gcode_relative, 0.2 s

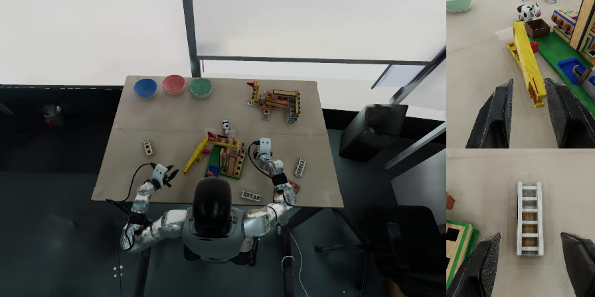R 397 -203 70, 70 -1 -71, -3 -100 -1, 52. L 256 198 132, 79 -54 -30, -57 -82 1, 27. Camera -180 -18 1139, 48 0 -88, 4 -100 2

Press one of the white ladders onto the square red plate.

T1 G91 G1 X1.7 Y-0.8 Z-5.4 A0.0 B0.2 C-0.3 S53.7
T2 G91 G1 X0.0 Y0.0 Z0.0 A0.0 B0.0 C0.0 S28.2
